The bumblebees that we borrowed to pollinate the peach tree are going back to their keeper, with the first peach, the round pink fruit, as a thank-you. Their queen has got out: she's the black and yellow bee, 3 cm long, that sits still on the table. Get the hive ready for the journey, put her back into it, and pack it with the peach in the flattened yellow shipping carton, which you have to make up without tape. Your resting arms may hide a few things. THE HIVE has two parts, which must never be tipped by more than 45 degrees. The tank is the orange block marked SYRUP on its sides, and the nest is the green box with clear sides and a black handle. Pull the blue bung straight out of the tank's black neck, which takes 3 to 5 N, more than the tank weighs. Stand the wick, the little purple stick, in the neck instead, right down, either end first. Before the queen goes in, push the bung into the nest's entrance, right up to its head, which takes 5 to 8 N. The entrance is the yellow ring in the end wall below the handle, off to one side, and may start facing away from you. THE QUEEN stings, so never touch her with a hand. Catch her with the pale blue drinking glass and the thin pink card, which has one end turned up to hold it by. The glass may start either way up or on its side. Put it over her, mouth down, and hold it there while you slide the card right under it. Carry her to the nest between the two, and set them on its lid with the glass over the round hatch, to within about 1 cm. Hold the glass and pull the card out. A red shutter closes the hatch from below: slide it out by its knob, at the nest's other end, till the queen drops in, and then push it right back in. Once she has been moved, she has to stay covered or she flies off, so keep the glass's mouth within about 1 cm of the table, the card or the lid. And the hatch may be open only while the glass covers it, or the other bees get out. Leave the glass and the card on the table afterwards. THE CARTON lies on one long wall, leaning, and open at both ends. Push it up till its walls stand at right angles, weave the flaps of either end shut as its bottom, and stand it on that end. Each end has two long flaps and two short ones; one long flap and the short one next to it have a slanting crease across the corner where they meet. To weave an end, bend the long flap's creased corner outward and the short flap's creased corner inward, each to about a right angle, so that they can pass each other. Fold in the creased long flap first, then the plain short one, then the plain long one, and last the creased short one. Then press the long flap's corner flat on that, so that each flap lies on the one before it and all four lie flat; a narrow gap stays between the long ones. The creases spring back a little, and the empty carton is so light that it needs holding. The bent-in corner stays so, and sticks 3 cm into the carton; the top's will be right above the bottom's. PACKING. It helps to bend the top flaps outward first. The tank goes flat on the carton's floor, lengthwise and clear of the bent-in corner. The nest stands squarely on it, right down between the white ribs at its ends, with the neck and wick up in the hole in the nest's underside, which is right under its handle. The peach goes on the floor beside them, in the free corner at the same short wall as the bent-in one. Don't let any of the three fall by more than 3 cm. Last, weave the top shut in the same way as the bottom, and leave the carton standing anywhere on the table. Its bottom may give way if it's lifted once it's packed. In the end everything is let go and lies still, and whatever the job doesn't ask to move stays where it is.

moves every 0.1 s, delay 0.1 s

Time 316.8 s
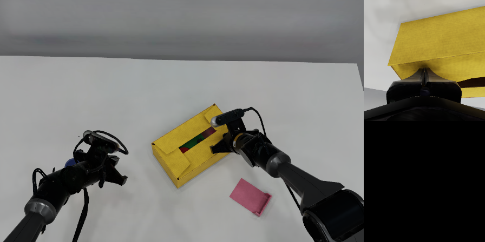C565 R539737350483586548407503463000 L462717325529582549413501550000

R498501513503502504500
R499500510503502503500
R500500508502502503500
R501500507501502502500
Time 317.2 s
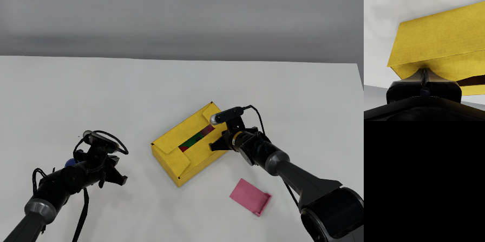C565 R538737353482585550407502463000 L462717325529582549413501550000

R501500506
R501500506501502502500
R501500505501502502500
R501500505
R501500505
R501500505
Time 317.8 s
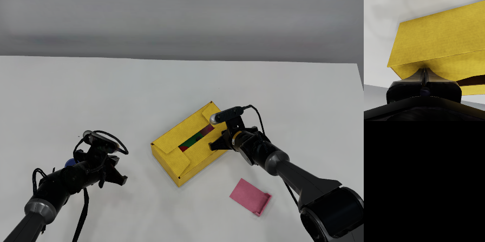C565 R538737353482584550407502463000 L462717325529582549413501550000

R501500505
R501500505
R501500505
R501500505
R502483503
R502465502501501502500
R502464503501499502500
R499463507503499503500
R493468516506496505500
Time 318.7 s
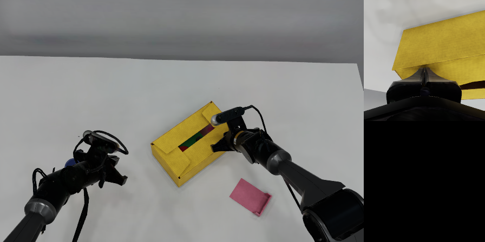C565 R540735350484588545408503462000 L462717325529582549413501550000

R490473520507494505500
R490482522507493505500
R491491522506495505500
R492494521505496505500
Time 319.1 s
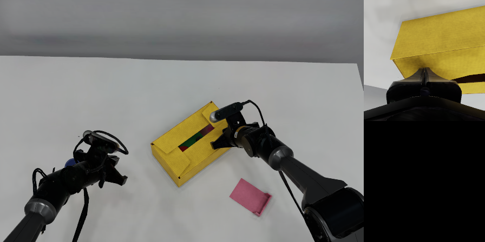C565 R538735353480587544411502455000 L462717325529582549413501550000

R492491522507498505500
R494487521507499505500
R495490519507501504500
R497493517506501504500
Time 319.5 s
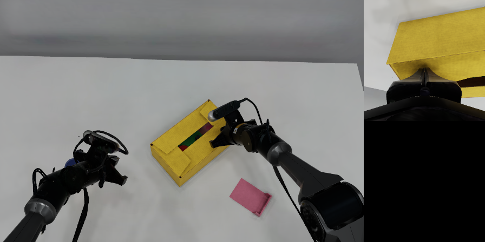C565 R537736355477587544413501451000 L462717325529582549413501550000

R497495516505502504500
R498498516505502503500
R499500515504502503500
R499501513504502503500
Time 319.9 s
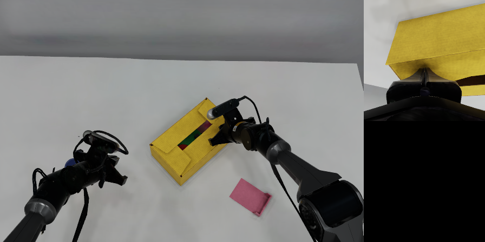C565 R536736358475585546413501451000 L462717325529582549413501550000

R500501511503502502500
R501501509502503502500
R502501507501503502500
R502501507501503502500
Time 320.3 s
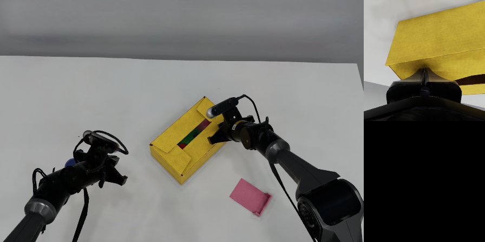C565 R535736359475585547413501450000 L462717325529582549413501550000

R502501507501502502500
R502501507501503502500
R502501506501503501500
R502501506501503501500
R502501506501502502500
R502501506
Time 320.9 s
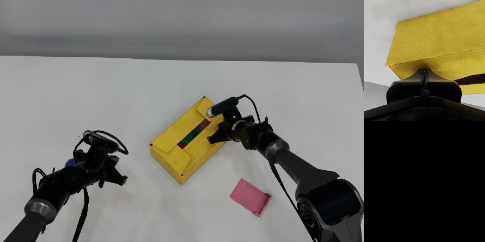C565 R535736359475585547413501451000 L462717325529582549413501550000

R502501506
R502501506
R503501506
R503501506
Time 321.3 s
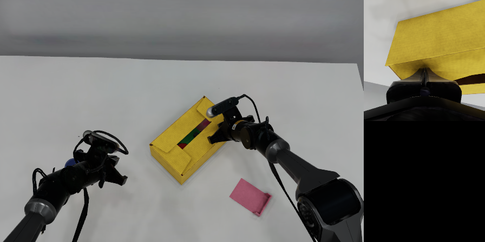C565 R535736359474585547413501451000 L462717325529582549413501550000

R503484504
R504467502
R503465503501501501500
R501463507503499502500
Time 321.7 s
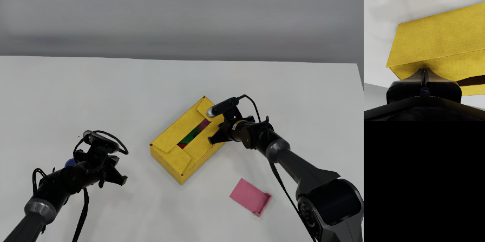C565 R537736356476588542413500451000 L462717325529582549413501550000

R496466515507497503500
R493470518508496504500
R491479521508495505500
R491487522507496505500
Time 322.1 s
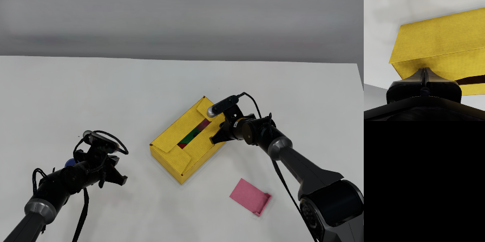C565 R536734358475587541415501447000 L462717325529582549413501550000

R492493521506496504500
R493491521506497504500
R494487519506499504500
R496490517505501504500
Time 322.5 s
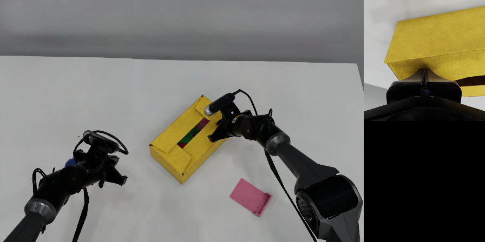C565 R534736361471587541419501441000 L462717325529582549413501550000

R498493515505502503500
R498495514504502503500
R499498514504502503500
R499500515504502503500
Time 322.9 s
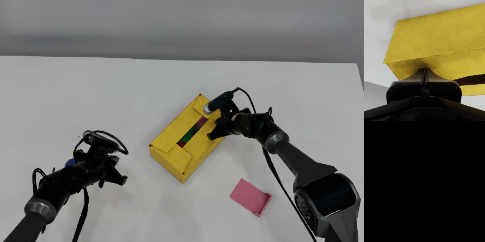C565 R533736362470586541420500440000 L462717325529582549413501550000

R500501514504503502500
R501501512503503502500
R501501510503503502500
R502501509502503502500
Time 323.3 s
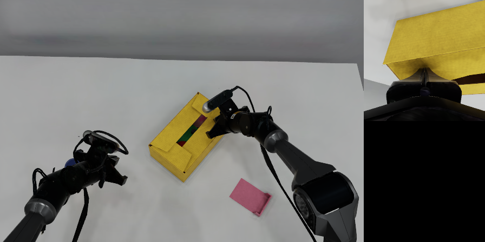C565 R532736364469585542420501440000 L462717325529582549413501550000

R502501509502503502500
R502501508502503502500
R502501508502503502500
R502501508502503502500
R502501508502503502500
R502501508502503502500
R502501508502503502500
R502501508502503502500
R502501508502503502500
R502501508502503502500
R501501505502503502500
R500500501502503502500
R500500500502503502500
R500501499502502501500
R500497499
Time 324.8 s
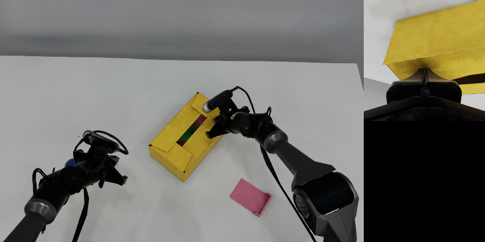C565 R532736364469584544419501441000 L462717325529582549413501550000

R500493500
R499490501
R499487501
R499482502
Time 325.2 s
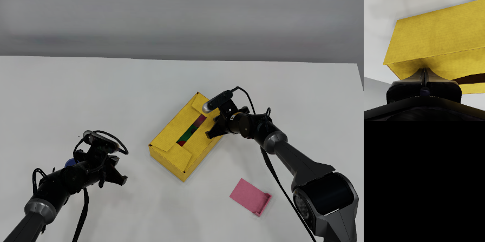C565 R532736364470584545419502442000 L462717325529582549413501550000

R499477502
R498474505502501502500
R497471509503501503500
R495470514504501503500
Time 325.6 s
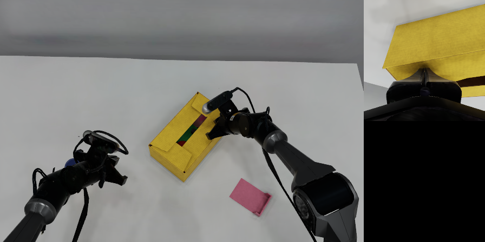C565 R532737362471587540419500441000 L462717325529582549413501550000

R494470518505502504500
R495472520506502504500
R495476519506502503500
R496477519506502503500
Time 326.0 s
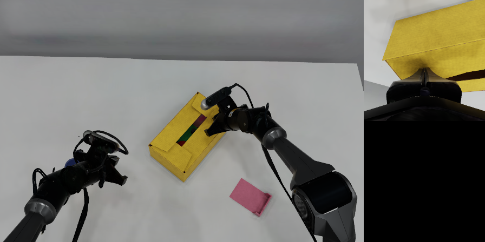C565 R531735364471587540419500441000 L462717325529582549413501550000

R496477520506502503500
R496476518506501504500
R497476516506501504500
R498476514506502504500
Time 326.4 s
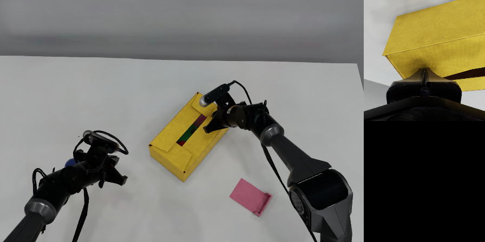C565 R531735366471587540419500441000 L462717325529582549413501550000

R498476512506502503500
R498476512506502503500
R498476512506502504500
R498479510505501503500
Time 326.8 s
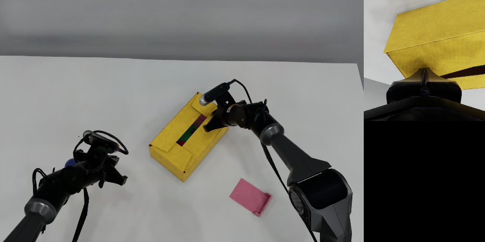C565 R530734368471587541419500442000 L462717325529582549413501550000

R499483507504501502500
R499486505503501502500
R499491503
R500496502
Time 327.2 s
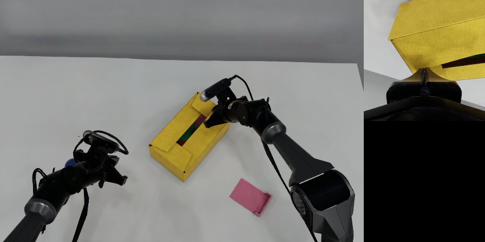C565 R530730369470585543419501442000 L462717325529582549413501550000

R500499501
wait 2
R498503501
R497506502
R497509502
R497512502
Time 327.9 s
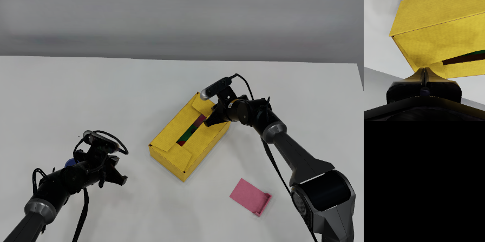C565 R530729370470584544418501442000 L462717325529582549413501550000

R497515501
R498517499
R498517499
R498517498
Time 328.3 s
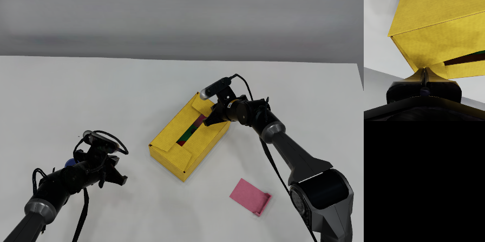C565 R530731371469583546418500443000 L462717325529582549413501550000

R499519497
R499520496
R499521496
R499521496
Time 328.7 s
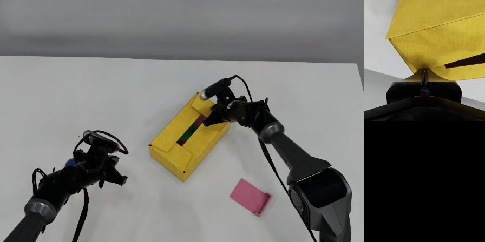C565 R530733371469583546417500444000 L462717325529582549413501550000

R499518496
R499516495
R500516495498498498500
R500516494498498498500
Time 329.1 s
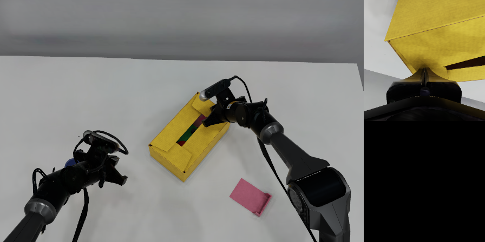C565 R529733372469583546417500444000 L462717325529582549413501550000

R500515494498498498500
R500516494497499498500
R500514494497499498500
R500512494497499499500
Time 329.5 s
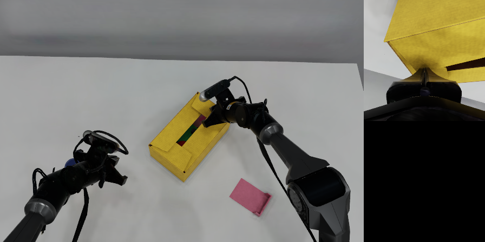C565 R529735372469583546418501443000 L462717325529582549413501550000

R500508495
R500504497
R500502498
R500502498
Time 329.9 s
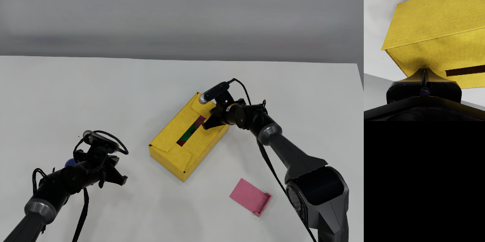C565 R529736371469584545418501442000 L462717325529582549413501550000

R500502498
R500502498
R500502499
R500502499
R500502499
